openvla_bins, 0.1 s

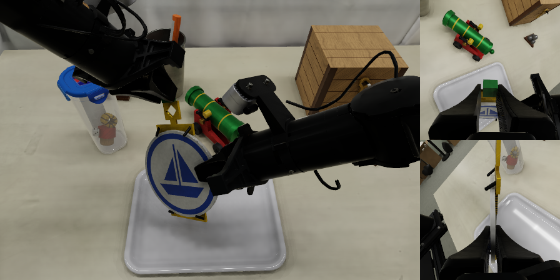R -3 39 390, -77 26 58, 53 -25 81, 5. L -64 -65 387, 52 32 79, 84 1 -55, 17. Camera 484, 2 -63 -78

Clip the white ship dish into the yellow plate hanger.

128 128 128 128 128 128 0 128 128 128 128 128 128 0
